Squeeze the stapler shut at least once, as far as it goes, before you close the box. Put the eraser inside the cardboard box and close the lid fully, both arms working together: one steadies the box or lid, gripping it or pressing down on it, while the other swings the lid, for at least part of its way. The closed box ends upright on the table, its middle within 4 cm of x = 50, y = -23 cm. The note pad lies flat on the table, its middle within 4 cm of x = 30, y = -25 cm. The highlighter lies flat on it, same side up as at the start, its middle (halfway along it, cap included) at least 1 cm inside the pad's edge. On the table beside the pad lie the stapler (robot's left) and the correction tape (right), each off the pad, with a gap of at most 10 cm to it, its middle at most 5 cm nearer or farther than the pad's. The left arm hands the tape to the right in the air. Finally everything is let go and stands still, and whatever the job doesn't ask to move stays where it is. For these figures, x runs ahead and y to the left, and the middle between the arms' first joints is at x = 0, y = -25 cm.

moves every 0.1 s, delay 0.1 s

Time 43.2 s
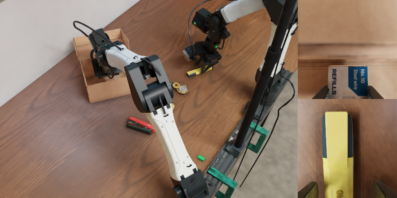C551 R548737479475596491461499592046 L456730469487585551597500526030

R503507490 L502510494498498499490
R504507490 L501510494498498499490
R503505492 L500507495
R501502496 L499503497
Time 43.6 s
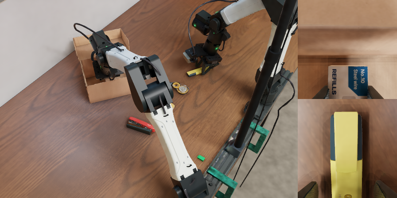C551 R549738477476597490461500592046 L457732468488586549597499526030

L499501498
hold
hold
L499498500
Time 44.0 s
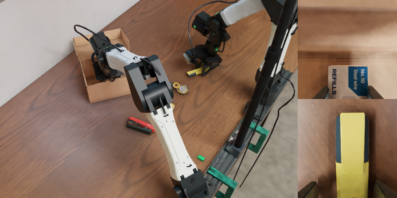C551 R549739477477597489461501592046 L457733468488587549596498527030

L499498500
L499498500
L500498500
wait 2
L499498501
L499497501
R500500501500500500460 L499497501501500500514
R500500501500500500460 L499497501501500500512
R500500500500500500477 L500497501501500500510
R500500500500500500478 L500498500
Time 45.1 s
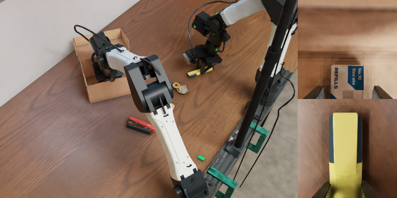C551 R549739477477597489461501592023 L457733468488586549596499527041

R500500500500500500478 L499498500
hold
L500484499
L500470499
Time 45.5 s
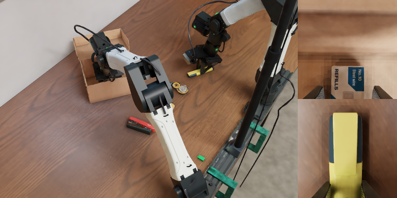C551 R549739477477597489461501592023 L457733468488586549596499527041

R500489500 L499452501
R500479500 L494431509505500503500
R498468502 L492421510507500505500
R492461508503500502490 L492418507508500505500
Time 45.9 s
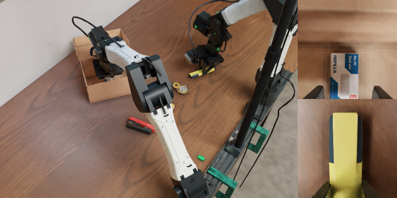C551 R551736475479597487461504592023 L458726466490589544596497527041

R480465499504497503490 L482433488514500506500
R472472487503493503490 L472448470520500508500
R461481470502489502490 L465469448522500507500
R453486460502488501490 L462488436522501506500
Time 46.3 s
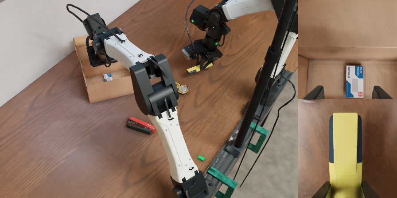C551 R545728471478597487454502589023 L452707463482579559596500529041

R446490453501487501490 L473503444517503504500
R445494451501487500490 L486510456513506501500
R445499449500487499490 L498504478508507500500
R443498449501487499490 L506496493505507500500
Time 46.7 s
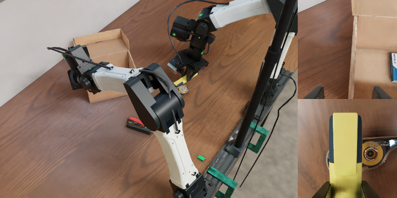C551 R529725452481597483436501577023 L439709445475566571594500533041

R442500451501488500490 L506489501504506501500
R444503452501488500490 L505486502504505502500
R460515467501492499490 L504488501503504501500
R473526480501495499490 L503489500503503501500
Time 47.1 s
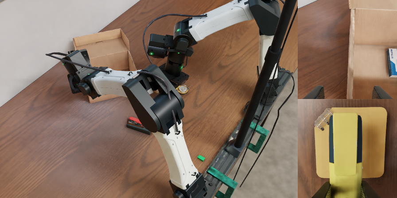C551 R510726434483596479423501564023 L440709444478564574595498530041

R486529494 L502492500502502501500
R490525500 L502496500
R495515502
R500511502
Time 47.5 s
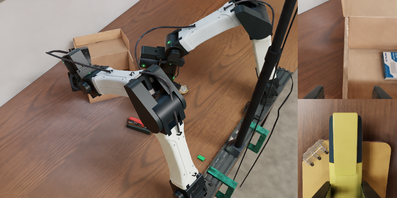C551 R505732431483596479421500561023 L441707445479562575596498527041

R502510502501501497490
R502510502501501497490
R502510502501501497490
R502508502
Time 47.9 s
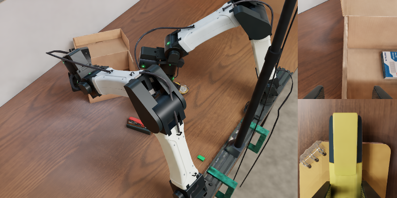C551 R505734431484596479421500561023 L441707445480562576596498527041

R501504501
hold
hold
hold
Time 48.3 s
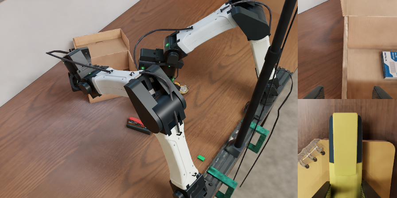C551 R505735431485597480421501562023 L441707445480562576596498527041

R500501500500500500519 L495508505500501500500
R500500500500500500519 L492516511
R500490500500500500516 L493522511
R500479500 L494529508
R498469500 L495527505
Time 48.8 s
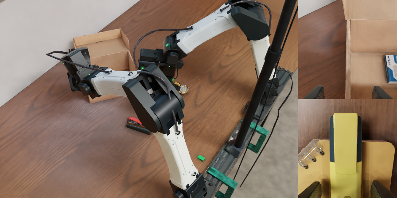C551 R506735431487597480422502562041 L440708446479561577596500527041

R491457500500500505500 L497525503
R482455513496504511500 L499525502497501498500
R477456526492508515500 L500526501497501497500
R472463546485513520460 L501526500496501496500
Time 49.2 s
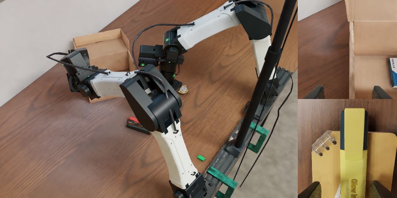C551 R507730432488597479423504563041 L439709447478559578596501527041

R468469560480517524460 L501525500496501496500
R469473566478517527483 L501524500497501496500
R475478564476516527500 L501523500497501496500
R477483562476515528500 L501523500497501496500
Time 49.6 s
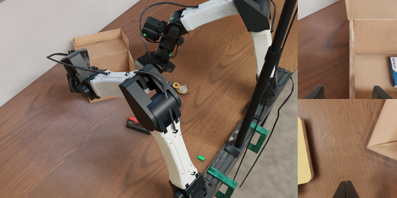C551 R498725452463589472437498578000 L438710447478559577596501527041

R478490561475515528500 L501518500497500497500
R481500559475515527500 L501509500
R482504558475515527500
R484509557476515526500
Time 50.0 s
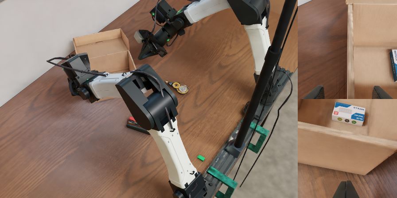C551 R486722482425560473459489590000 L439715447480562576597499526041

R487514556476515525500
R492518546477512519500
R496522538477510513500
R498512522483505507500
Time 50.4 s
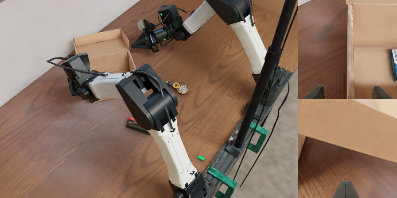C551 R480725501407531482477487596000 L439715447480562576597499526041

R498499513488502503500
R498486509495500503500
R497483510499500504500
R498485509500500504500
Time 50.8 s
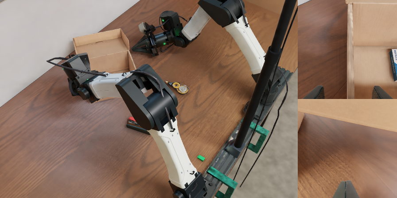C551 R480732504405525483482502598000 L439716447480562576596498526041

R499485509501499504500
R500489508501499503500
R501493506
R500496502
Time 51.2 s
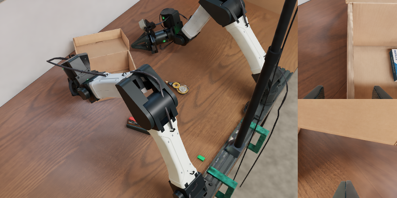C551 R479729506404522482482502598000 L439716447480562576596498526041

R500498500
hold
hold
hold
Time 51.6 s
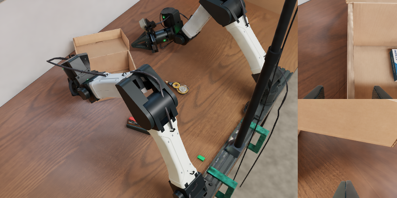C551 R480729506404522482482501598000 L439716447480562576596499526041

L500499500500500500460
L500499500500500500460
L500499500500500500484
hold
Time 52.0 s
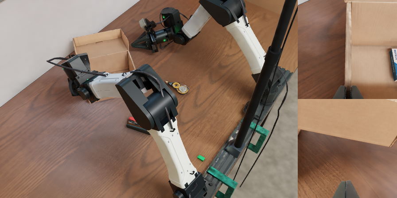C551 R480729506404522482482501598000 L439716447480562576596499526005

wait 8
R485499495
R471499490
R459501486
R452512477498500497500
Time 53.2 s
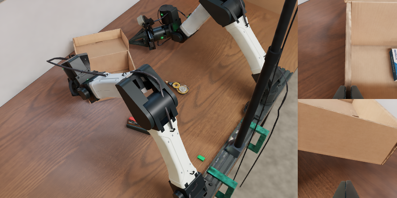C551 R475724507403519482482497598000 L439716447480562576596499526005

R458511485496498495500
R464499493496494496500 L505499504501503500496
R472478500498490498500 L510499507502505500496
R479464501500487501500 L513499508502507499496
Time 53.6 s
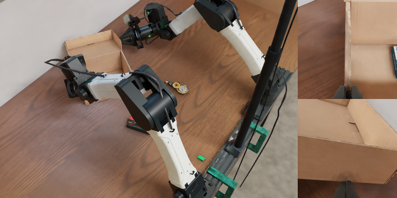C551 R463723507405524480480503598000 L435716445474563573594500534006

R486455496502485503500 L515499509502509499496
R491453491503485504500 L516499509502509499496
R494453481504486504500 L516499510502510499496
R495448474505487505500 L515499509502509499496
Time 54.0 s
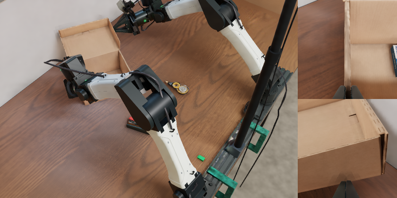C551 R460710510408526469470507595000 L434716445473564572594500535006

R497443464505487505500 L514497509502509499496
R498432454507486506500 L513495509502508499496
R499428442508485507500 L512490510502507499496
R499432433509485507500 L510486511502506500496
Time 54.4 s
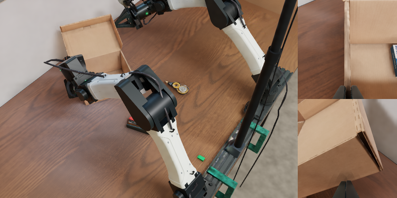C551 R464702507412530464466511593000 L435716445475564573595500532006

R500447425508486505500 L508478511502505501525
R504467422506487501500 L506469511503505502525
R506491430504491497500 L499461506503500503517
R508507447503496495500 L481457493503491504500
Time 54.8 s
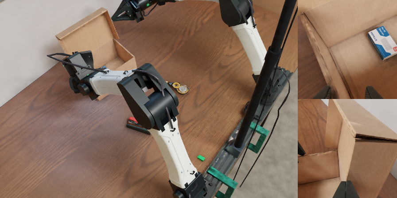C551 R464683488415529456455501589000 L445714449491564576599495516029

R509514464503500494500 L472457472502485505500
R508512474503502495500 L471457457502482506500
R507509475504503497500 L476465438501481506540
R506509474504503497500 L478480422498480504540
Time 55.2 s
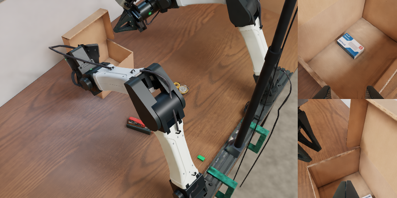C551 R467685476417534455453502588000 L451705447496561579600495508040

R506513474503503496500 L479490419497480503540
R505517475502503495500 L481493423497481503523
R506521477501504495500 L480494436497481503511
R506522477501504495500 L479496448496482503500
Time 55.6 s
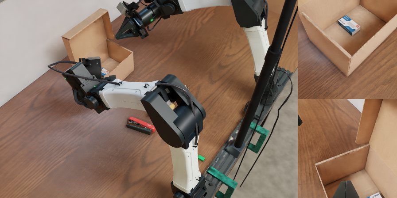C551 R468688470418537458454500589000 L454701428494559580599496510090

R507527475501505494500 L475499462495482502500
R507532472502506493500 L473501470495482501500
R507537472502506492500 L471501474495481501500
R507540475502507492500 L470501474495480501500
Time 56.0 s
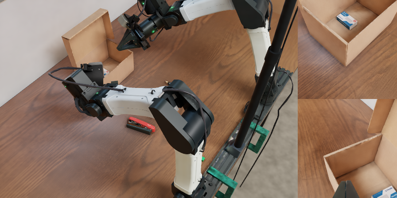C551 R469695464418541460456499590000 L455700423495558581600497509090

R507541481502507493500 L470502474495480501500
R508541484502507493500 L469501474495480501500
R507539486501506493500 L472501479495481501500
R507541487501506493500 L478503485494484501500
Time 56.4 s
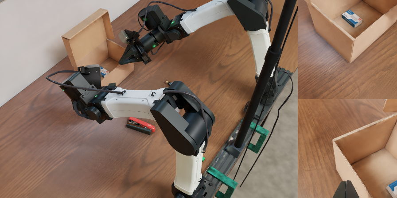C551 R470706457418546465460499592000 L453700421492558581599496512090

R506534490500504494500 L482505489494487501500
R506529492499503493500 L485506491495490501500
R505525494499502494500 L488504493496492502500
R505524494499502495500 L492503495497495502500
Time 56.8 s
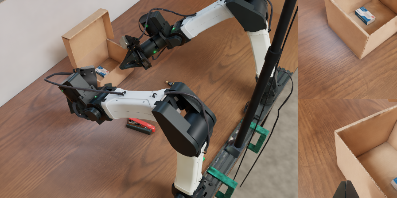C551 R471710455418548469464498593000 L449700418484560578597496522090

R505523493498501495500 L495502497498497502500
R505524492498501494500 L498501499
R504520493498501495500
R503513496499501497500
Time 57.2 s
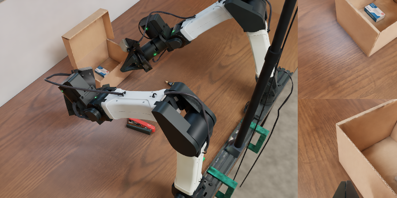C551 R472714454419550469464499593000 L448701417480562576596498526090

R501505499
hold
hold
hold
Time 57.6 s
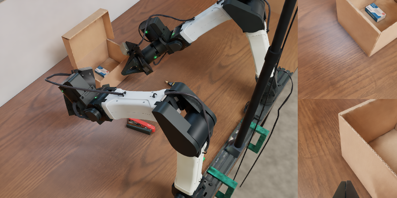C551 R472716454419551470465501594000 L447701417480562576596499527090

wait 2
R500504500
R500507500
R501507500
R502505499
hold
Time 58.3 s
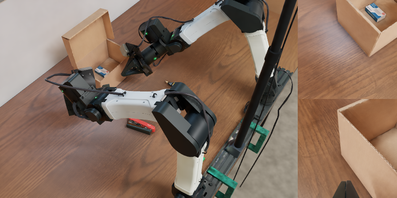C551 R472717454419551470465501594000 L447701417480562576596499527090

hold
hold
R500482500 L501502515500493500460
R500465500 L500504529500485500460
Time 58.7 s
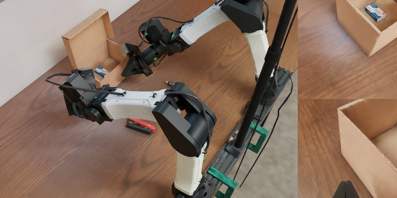C551 R472718454420552470465501594000 L447701417479561576596499527080

R499437503 L501510543499474497475
R491402509502499509500 L498517548498465495493
R492392529503497517500 L492525548496459494500
R499402547501495519500 L485524548496455495500
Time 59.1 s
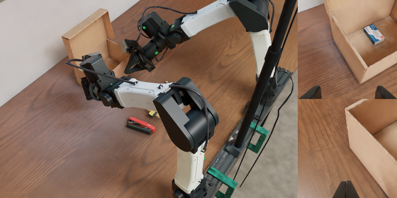C551 R474709453424557468465507594000 L452701433467560573591500541045

R512436565499493518500 L479511542499456499500
R518458572498491518500 L479505535500459501500
R519474569497488518500 L477512519500470502500
R519486566496485517500 L476520509500479503500
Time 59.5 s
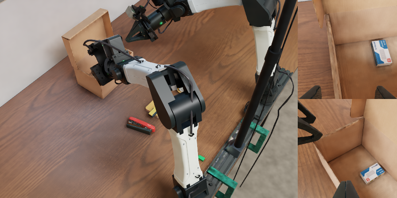C551 R477692475417545467465503594000 L452706449447563557573499569045

R517491554496486515500 L480525500499487502500
R514487544498487516500 L485523500499491502500
R508480523501489514500 L489520499499494502500
R504478509502491512500 L492522497497495501500
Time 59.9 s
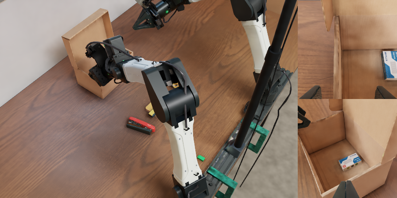C551 R483696493417537459459508591000 L449710451441562552565498576045

R502479502503493510500 L494525494495496500500
R501481503502496508500 L495526493495496499500
R501485504502497506500 L495523494495496499500
R501486505501498505500 L495521494496496499500
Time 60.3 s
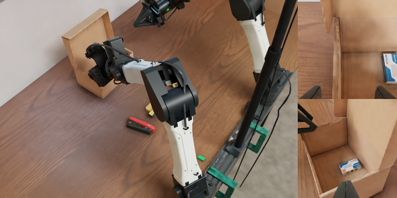C551 R483694495417532454453504588000 L448711452440560553565498576045

R501488505501498504500 L495520495496496500500
R502494504 L495520495496496500500
R502498502 L495520494495496499500
L496520494495496499500
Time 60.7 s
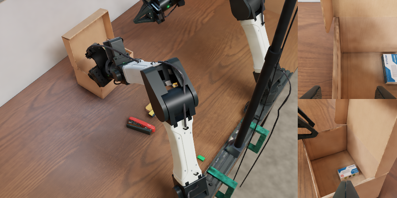C551 R483690496417529453451501587000 L448712452440560553564498576045

L496516495496497499500
L497508496498497500500
L498502498
L499501498
